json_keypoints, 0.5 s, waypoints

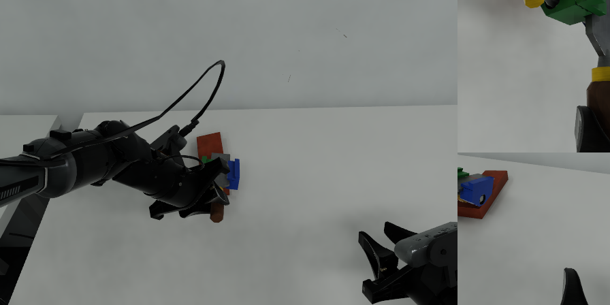R 260 -165 133, 89 31 -34, 32 -95 -3, 36. L 349 66 106, 22 -54 -81, 17 -80 58, 21. Camera 25 29 580, 67 2 -74, -2 -100 -5
{"right": {"points": [153.7, -202.0, 174.0, 251.3, -138.4, 133.9, 269.1, -191.6, 132.3]}, "left": {"points": [323.0, 131.0, 203.5, 352.4, 49.6, 117.8, 345.6, 82.4, 94.2]}}

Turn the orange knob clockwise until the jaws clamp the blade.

{"right": {"points": [153.2, -202.5, 171.8, 251.2, -140.3, 130.8, 268.7, -192.9, 130.2]}, "left": {"points": [348.4, 144.5, 220.4, 369.3, 63.0, 134.2, 360.9, 76.3, 121.9]}}
